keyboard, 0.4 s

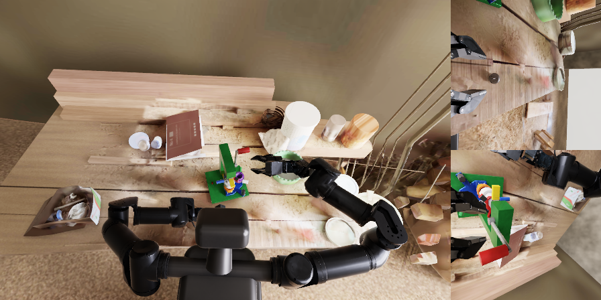R 148 917 543, -75 55 37, -1 -57 82, 37. L 69 1220 377, 86 51 -1, -2 0 -100, 49. Camera 1276, 2 83 56, 100 -2 0

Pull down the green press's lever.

R> a12 r18 w42 i4 q6 l5 x1 L> d31 f17 s7
